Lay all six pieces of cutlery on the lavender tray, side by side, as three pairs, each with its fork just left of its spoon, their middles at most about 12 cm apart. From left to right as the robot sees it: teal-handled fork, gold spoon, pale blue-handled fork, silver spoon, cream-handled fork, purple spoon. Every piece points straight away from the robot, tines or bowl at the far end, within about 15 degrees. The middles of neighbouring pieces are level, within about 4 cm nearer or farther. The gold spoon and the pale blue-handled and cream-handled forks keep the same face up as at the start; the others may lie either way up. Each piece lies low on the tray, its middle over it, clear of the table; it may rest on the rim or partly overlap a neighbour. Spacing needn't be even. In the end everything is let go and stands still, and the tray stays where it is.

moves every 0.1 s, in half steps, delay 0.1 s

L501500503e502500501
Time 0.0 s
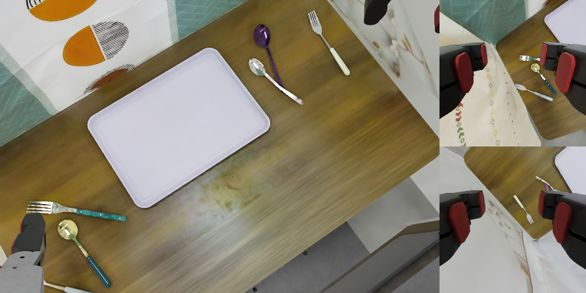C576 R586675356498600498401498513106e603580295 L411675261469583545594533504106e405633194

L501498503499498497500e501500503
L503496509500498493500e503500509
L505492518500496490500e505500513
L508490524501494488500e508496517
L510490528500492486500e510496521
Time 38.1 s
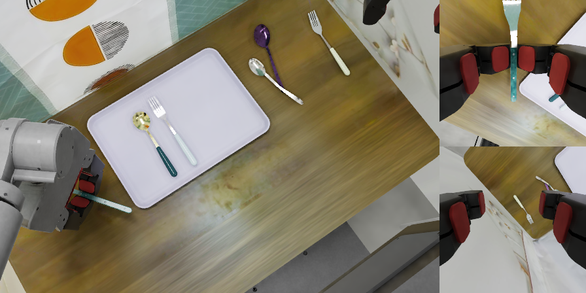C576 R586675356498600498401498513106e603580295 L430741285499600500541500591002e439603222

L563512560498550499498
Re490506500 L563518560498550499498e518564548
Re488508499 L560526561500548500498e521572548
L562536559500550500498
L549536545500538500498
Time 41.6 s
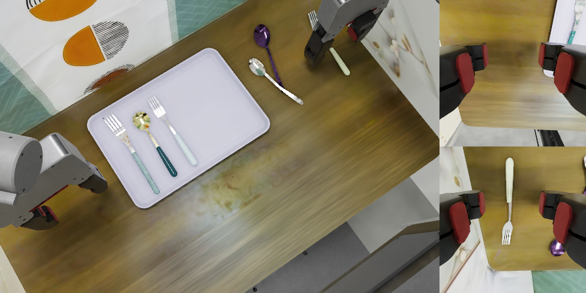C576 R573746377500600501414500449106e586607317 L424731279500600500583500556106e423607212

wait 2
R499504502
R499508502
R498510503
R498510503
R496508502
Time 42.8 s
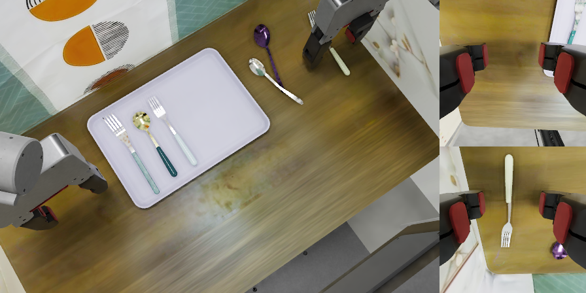C576 R572750378500600501414500449106e585609318 L424731279500600500583500556106e423606212

R496508502
R498508503
R499508502
R497508501
R497508501
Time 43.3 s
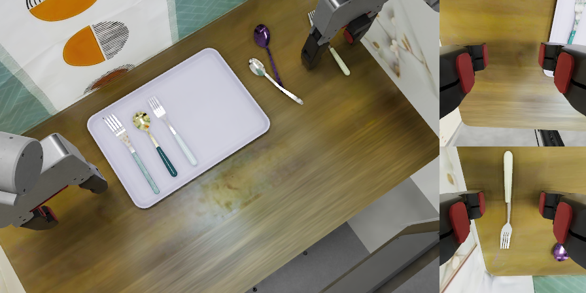C576 R572752378500600501414500449106e585611319 L424731279500600500583500556106e423606212

R500508500
R500506500
hold
R500504500
hold
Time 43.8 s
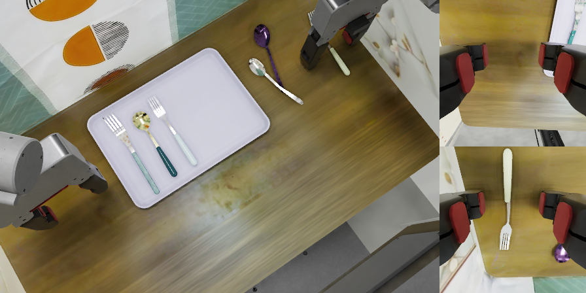C576 R572753379500600501414500449106e585611319 L424731279500600500583500556106e423606212

R500504500
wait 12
R500500500
hold
hold
R507496505500502500482
R515492510500504500482
R512496508500502500496
R503500502500500500479
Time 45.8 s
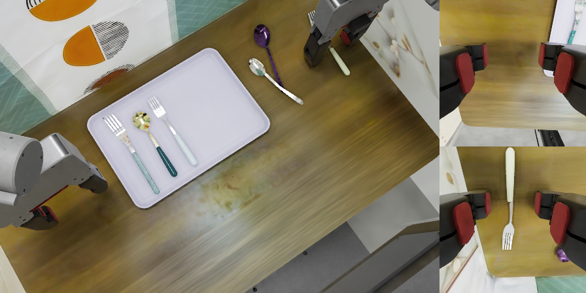C576 R573753380500600501413500451081e585611320 L424731279500600500583500556106e423606212

R500502500500500500489
hold
R500502500500500500486
R500502500500500500492
R500504500500500500519
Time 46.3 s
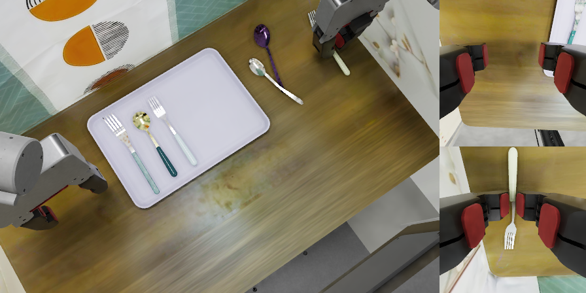C576 R574753380500600501413500451038e586611320 L424731279500600500583500556106e423606212

R500504500500500500490
R500504500500500500509
R500506500500500500491
R500506500500500500493
R500506500500500500509
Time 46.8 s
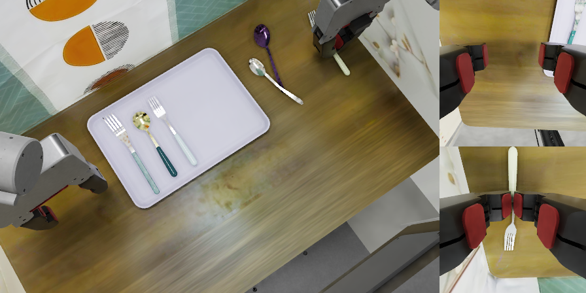C576 R574754380500600501413500451021e586612320 L424731279500600500583500556106e423606212

R500506500500500500496
R498506499500500500490
R500504500500500500496
R500504500
R500506500500500500506
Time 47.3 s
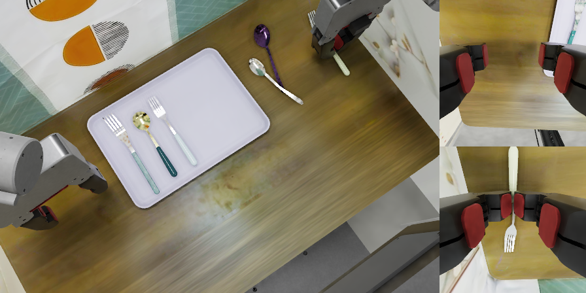C576 R574755380500600501413500451007e585612320 L424731279500600500583500556106e423606212

R500506500500500500506
R499504502
hold
R500502500500500500491
hold
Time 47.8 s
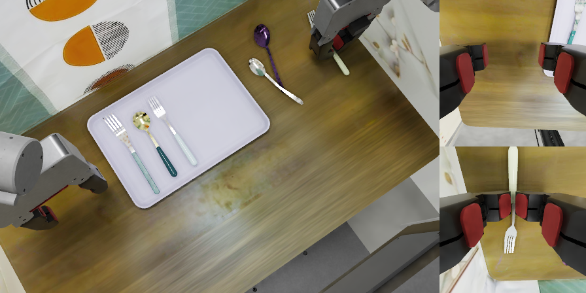C576 R573756380500600501413500451004e585613321 L424731279500600500583500556106e423606212

hold
hold
R500488500
R500474500
R500458500
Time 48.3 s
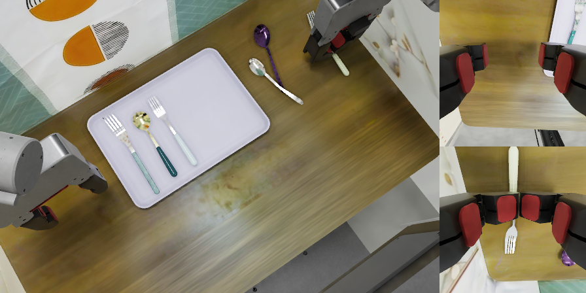C576 R573755380500600501413500451002e585612320 L424731279500600500583500556106e423606212

R500448500
R500446500
R499448502
R500472500
R500494500
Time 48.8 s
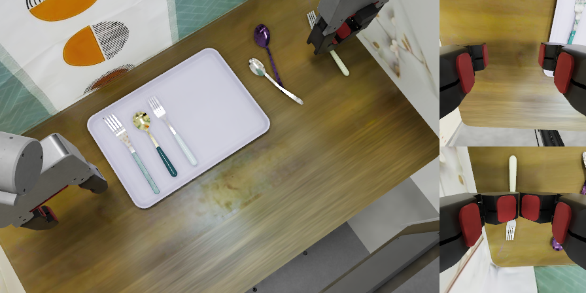C576 R573743380499600501413500451002e587607318 L424731279500600500583500556106e423606212

hold
R501504498
R500500500
R500500500
hold
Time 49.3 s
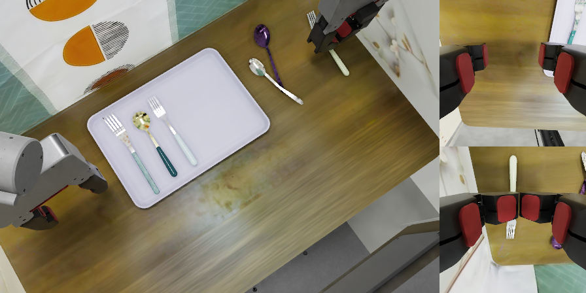C576 R573742380500600501413500451002e587607318 L424731279500600500583500556106e423606212

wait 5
R500510500500498500540
R502520501500498500540
R501518498500500500540
R501508498500500500540
R500502500500500500540
R500502500500500500533
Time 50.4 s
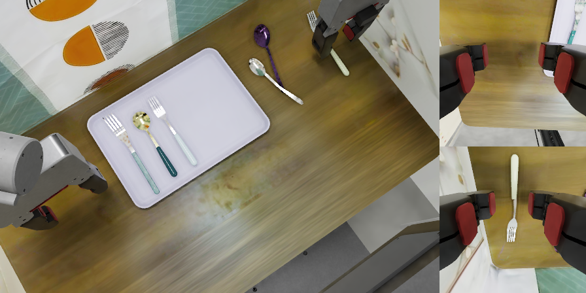C576 R574745380500600501413500450073e587608318 L424731279500600500583500556106e423606212

R500500500500500500540
R500500500500500500511
hold
hold
R497512498500498500460
R492524497500498500460
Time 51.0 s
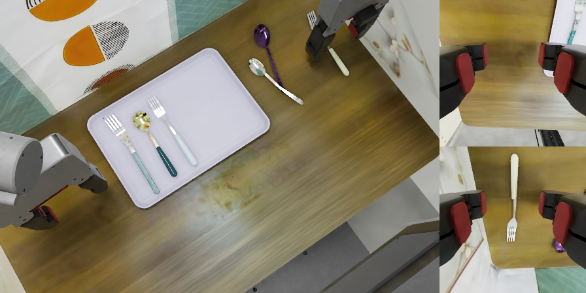C576 R574746380500600501413500450079e587608319 L424731279500600500583500556106e423606212

R495520497
R499520497500498500480
R500524500500498500480
R499520502500500500511
R500518500500500500492
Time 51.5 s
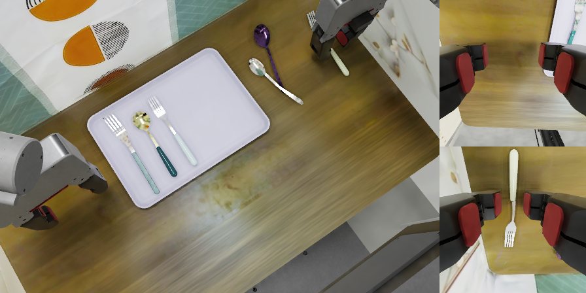C576 R573752379500600501414500449042e586610319 L424731279500600500583500556106e423606212

R500512500500500500506
R500508500
R500508500500500500491
R500506500500500500513
R500506500500500500493
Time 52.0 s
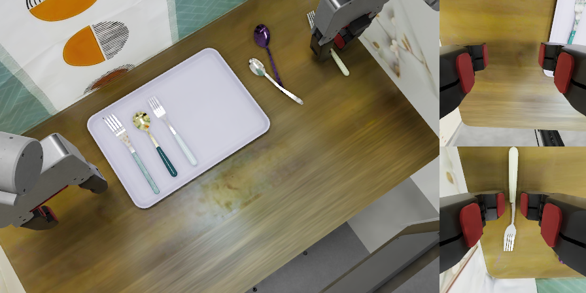C576 R573754380500600501414500449040e585612320 L424731279500600500583500556106e423606212

R500506500500500500492
R500506500500500500505
R500506500500500500495
R500506500500500500491
R501508498
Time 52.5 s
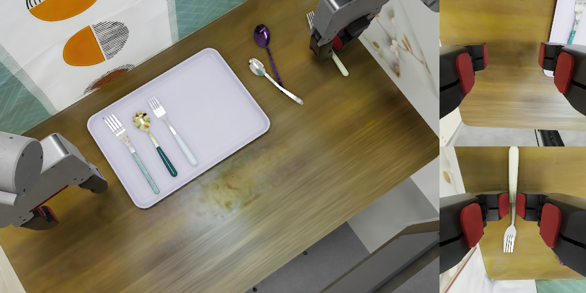C576 R573755380499600501414500449015e585612320 L424731279500600500583500556106e423606212

R501506498500500500506
R501504498500500500495
R500506500
R500504500
R501502498500500500493
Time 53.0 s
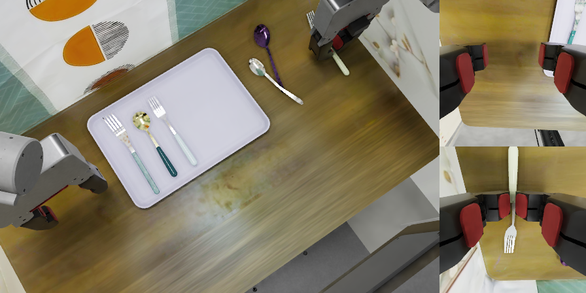C576 R573756380500600501414500449008e585613320 L424731279500600500583500556106e423606212

R501504498500500500493
R497504493
hold
R500484500
R500500500
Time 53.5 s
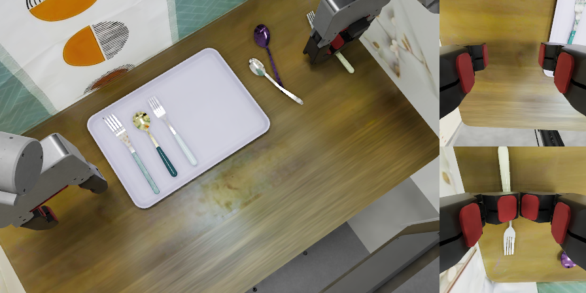C576 R573756379500600501414500450002e585613321 L424731279500600500583500556106e423606212

R500500500
hold
hold
hold
hold
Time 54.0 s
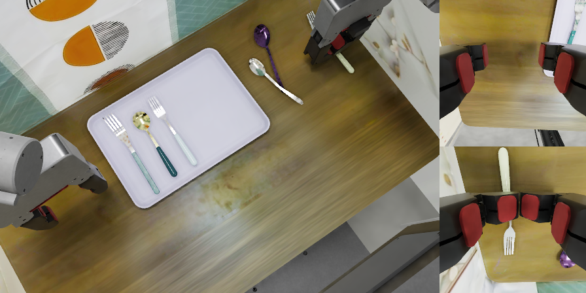C576 R573756379500600500414500450002e585612320 L424731279500600500583500556106e423606212

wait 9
R500488500
R500476500
R499462502
R499454502
R499452502
R500456500
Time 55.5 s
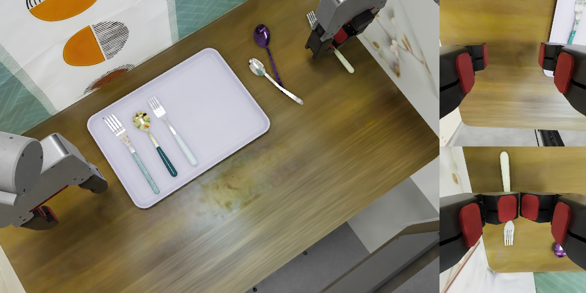C576 R573748379499600500414500449002e586609319 L424731279500600500583500556106e423606212

R500476500
R500494500
hold
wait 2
R500508500500500500540
R501516498500500500540
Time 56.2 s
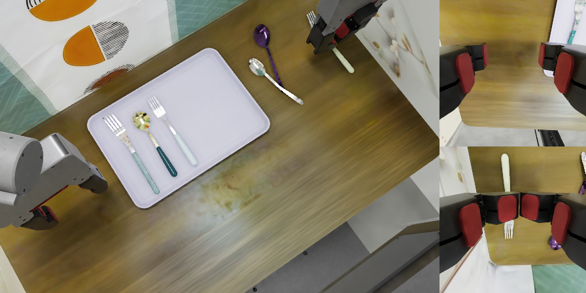C576 R572743380499600501414500449002e587607318 L424731279500600500583500556106e423606212

R500514500500500500540
R500506500500500500540
R500502500500500500540
R500500500500500500533
R500500500500500500540
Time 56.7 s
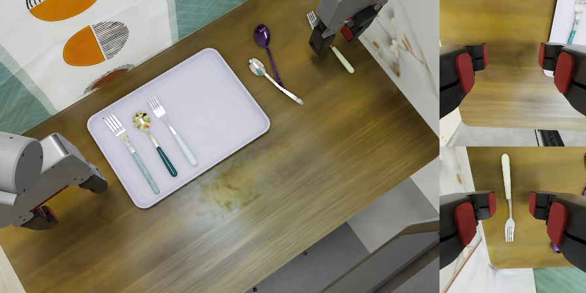C576 R573745379500600501414500449084e587608318 L424731279500600500583500556106e423606212

R500500500500500500512
hold
hold
R500516500500490500500
R497532501500482500500
R498532499500488500500
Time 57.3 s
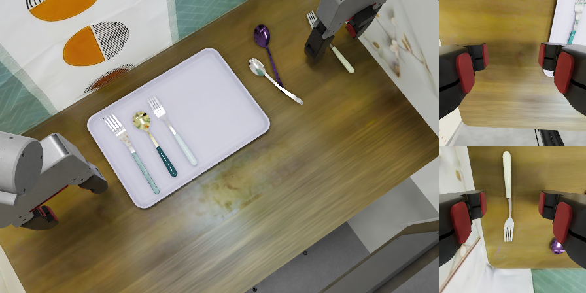C576 R573747380500600501416500445106e586608318 L424731279500600500583500556106e423606212

R499526497
R500518500
R499512502
R500508500
R500506500
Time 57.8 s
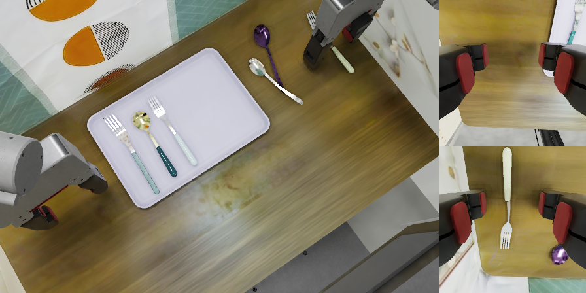C576 R573753379500600501418500443106e586611320 L424731279500600500583500556106e423606212

R500504500
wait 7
R500502500
R500504500
hold
hold
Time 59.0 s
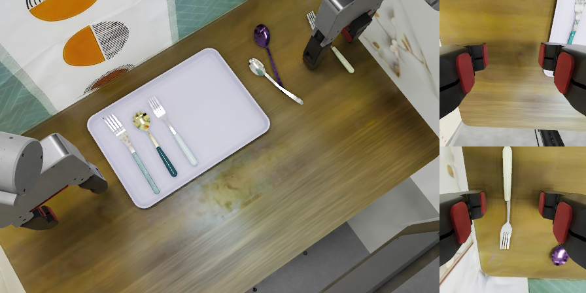C576 R573753380500600501419500442106e586611320 L424731279500600500583500556106e423606212

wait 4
R509496504498500499482
R519490508497502501482
R515494506500502500495
R503500502500500500480
R500502500500500500489
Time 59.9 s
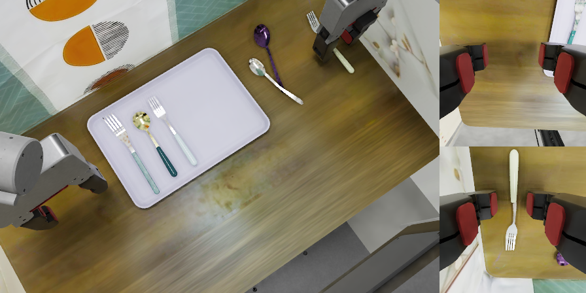C576 R575753381500600500418500443066e587611321 L424731279500600500583500556106e423606212

R500502500500500500494
R500502500500500500483
R500502500500500500495
R500502500500500500515
R500502500500500500490
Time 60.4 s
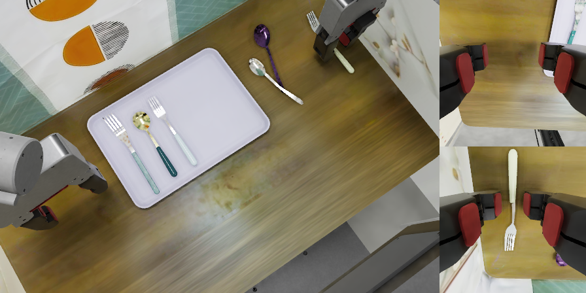C576 R575753380500600500418500443037e587611321 L424731279500600500583500556106e423606212

R500504500500500500509
R500506500500500500492
R500508500500500500493
R500506500500500500512
R500506500500500500496
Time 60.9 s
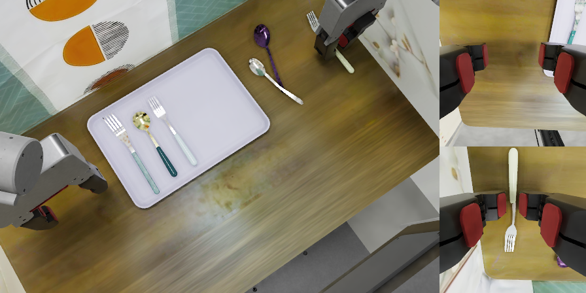C576 R575754381500600500418500443033e587612322 L424731279500600500583500556106e423606212

R500506500500500500491
R500506500500500500505
R500506500500500500505
R500504500
R500504500500500500493
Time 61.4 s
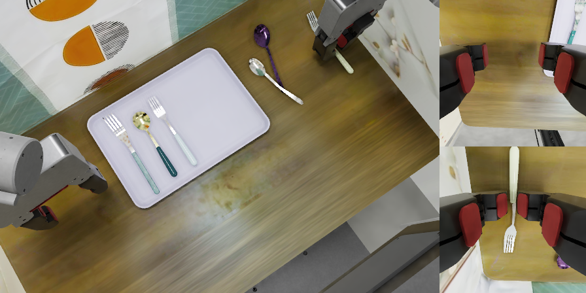C576 R575755381499600500418500442019e586612322 L424731279500600500583500556106e423606212

R500504500500500500491
R500504500
R500502500500500500496
R500504500
R500504500
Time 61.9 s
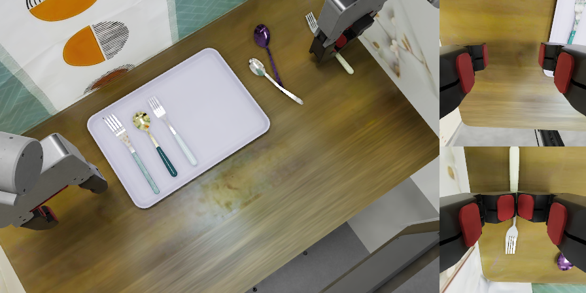C576 R575756380499600500418500442002e586613322 L424731279500600500583500556106e423606212

R500504500
R500490500
R500476500
R500458500
R500448500
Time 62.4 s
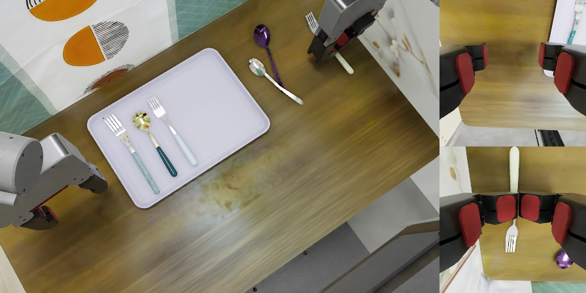C576 R575753380500600500418499442002e587611321 L424731279500600500583500556106e423606212

R499446502
R500448500
R502470501
R502494501
hold
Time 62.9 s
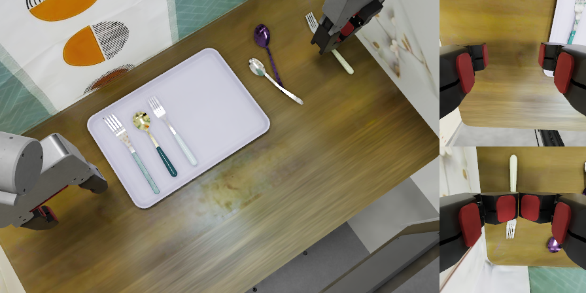C576 R574742380499600500418500442002e588606319 L424731279500600500583500556106e423606212

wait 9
R500508500500500500540
R498518499502500501540
R498516499500500500540
R500508500500500500540
R500502500500500500540
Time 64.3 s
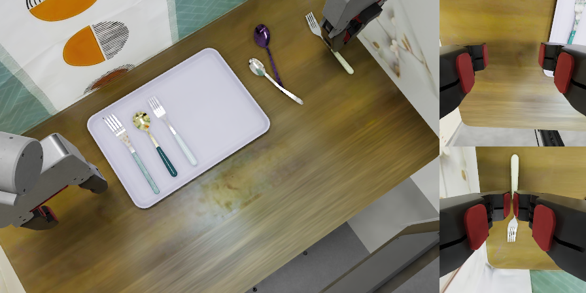C576 R575745380499600500418500443052e588607319 L424731279500600500583500556106e423606212

R500500500500500500533
R500500500500500500539
R500500500500500500511
hold
hold
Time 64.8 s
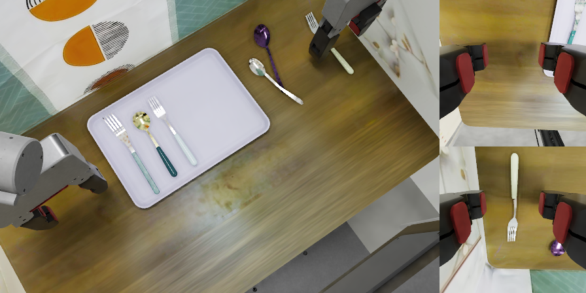C576 R575745381499600500418500443106e588607319 L424731279500600500583500556106e423606212

R497512498500498500460
R493524495500496500460
R497520498
R499520497500500500482
R500524500500500500479
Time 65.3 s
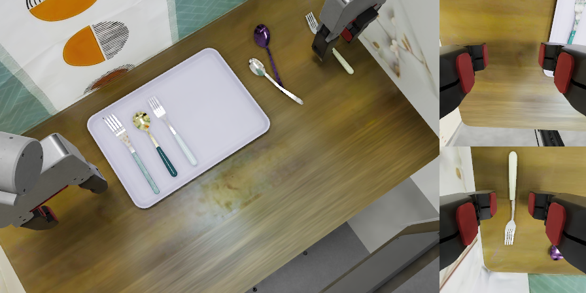C576 R574749380499600500419500442047e587609320 L424731279500600500583500556106e423606212

R500522500500500500512
R500518500500500500493
R500512500
R500508500500500500513
R500506500500500500487
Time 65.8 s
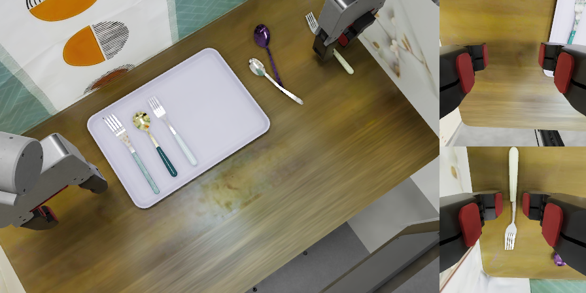C576 R574753380499600500419500442035e586611321 L424731279500600500583500556106e423606212

R500506500500500500510
R500506500
R500506500500500500491
R500506500500500500496
R500506500
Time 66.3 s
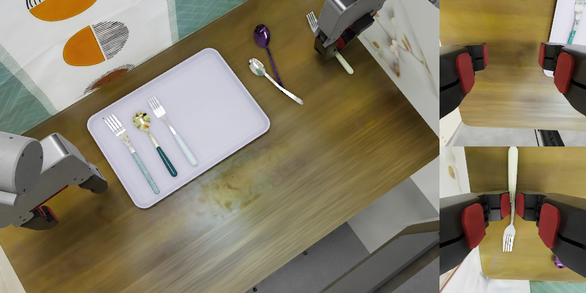C576 R574755380499600500419500442024e586612321 L424731279500600500583500556106e423606212

R500504500500500500492
R500504500500500500495
R500504500500500500495
R500504500500500500495
R501504498
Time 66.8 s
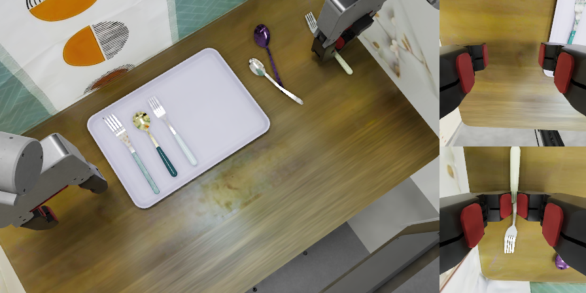C576 R574756380499600501419500442008e586612321 L424731279500600500583500556106e423606212

R502504501
R500502500500500500491
R500502500500500500492
hold
hold
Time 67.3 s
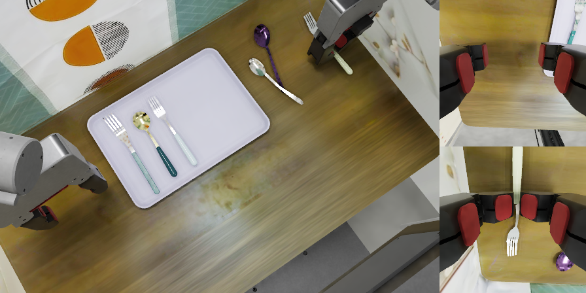C576 R574756380499600501419500441002e586612321 L424731279500600500583500556106e423606212

R500486500
R500472500
R500458500
R500448500
R499446502
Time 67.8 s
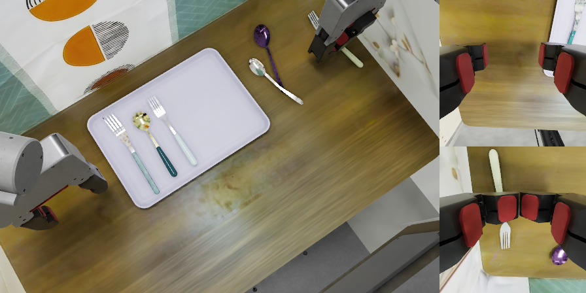C576 R574750379499600500419499442002e587610320 L424731279500600500583500556106e423606212

R499450502
R500472500
R500492500
R500502500
R500504500
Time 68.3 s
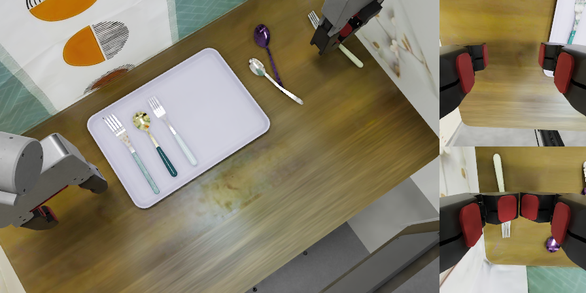C576 R574742380499600501419500441002e588606318 L424731279500600500583500556106e423606212

R500500500
R500500500
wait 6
R502510501500500500540
R502520501500500500540
R500516500500500500540
R500508500500500500540
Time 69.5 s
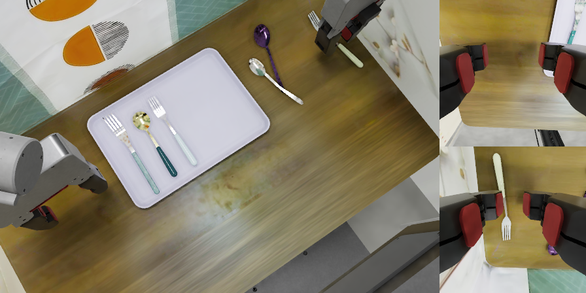C576 R574745380499600500419500442041e588607319 L424731279500600500583500556106e423606212

R500502500500500500540
R500500500500500500532
R500500500500500500534
R500500500500500500510
hold
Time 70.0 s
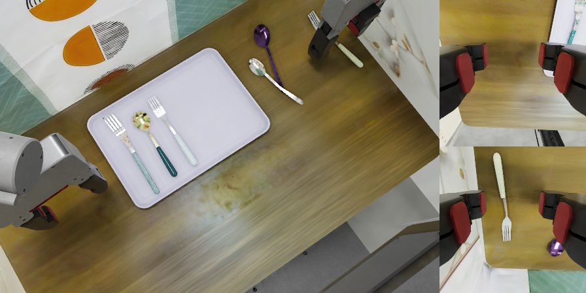C576 R574745380499600501419500442106e588607319 L424731279500600500583500556106e423606212

hold
R496516492500484500500
R492532483500468500500
R496532485500480500500
R499526494
R500518500
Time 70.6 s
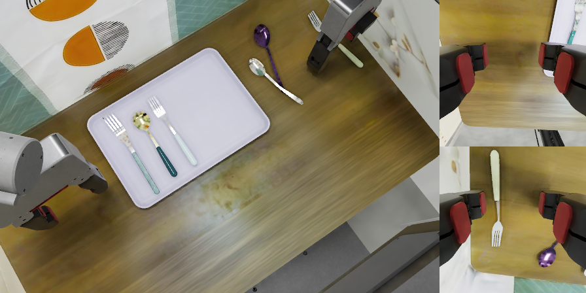C576 R573751378499600500428500431106e586608318 L424731279500600500583500556106e423606212

R500514500
R500508500
R500506500
hold
hold
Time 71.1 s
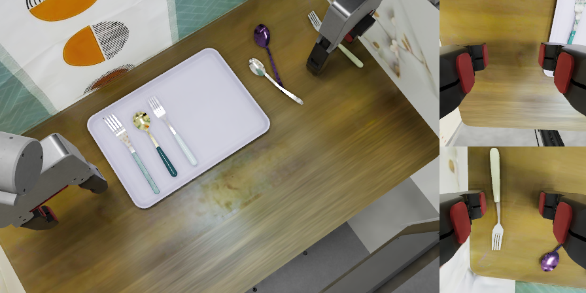C576 R574753378499600501427500431106e586609319 L424731279500600500583500556106e423606212

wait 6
R500486500500500500489
R500470500500500500489
R509474508
R516486516500500500487
R518492517500500500491
R518492517
